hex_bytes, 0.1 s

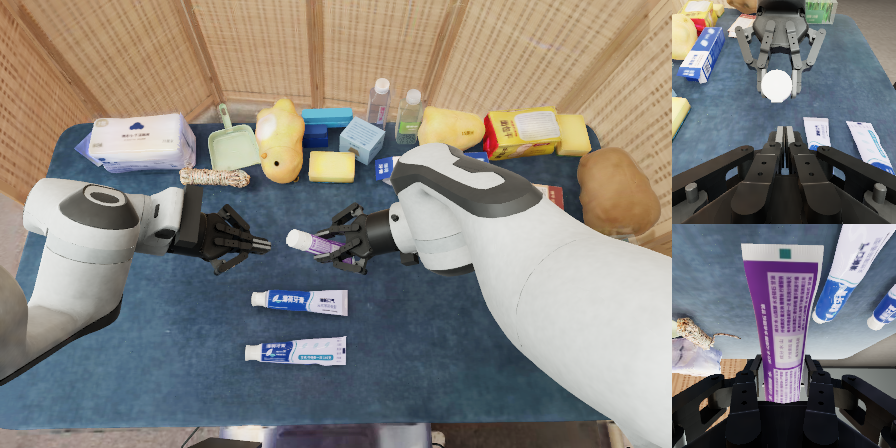R -16 696 239, -84 54 -3, 3 0 -100, 34. L -132 662 227, 82 57 1, 4 -3 -100, 1. Camera 837, 1 93 38, 100 -1 0

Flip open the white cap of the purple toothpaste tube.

800800800800800800FFB8008008008007F67FCFFF
